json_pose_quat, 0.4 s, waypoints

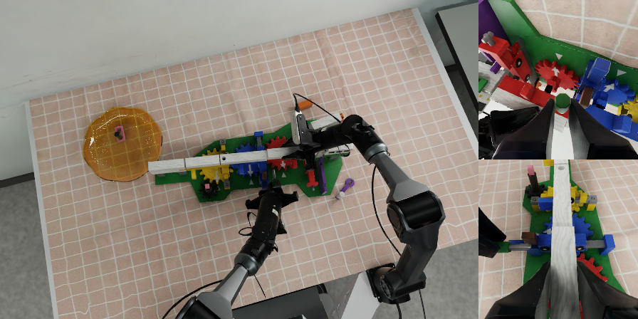R 423 -118 115, 12 70 -70, 98 -18 -1, 26. L 340 -59 104, 65 -38 -66, 15 91 -38, 14. Camera 167 97 1180, 25 -7 -97, -27 -96 0
{"right": {"position": [0.423, -0.118, 0.115], "rotation": [0.252, -0.708, -0.591, -0.295], "gripper": 0.026}, "left": {"position": [0.340, -0.059, 0.104], "rotation": [0.355, 0.001, 0.911, -0.210], "gripper": 0.014}}

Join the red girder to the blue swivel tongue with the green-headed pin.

{"right": {"position": [0.423, -0.119, 0.106], "rotation": [0.248, -0.711, -0.591, -0.290], "gripper": 0.000}, "left": {"gripper": 0.000}}
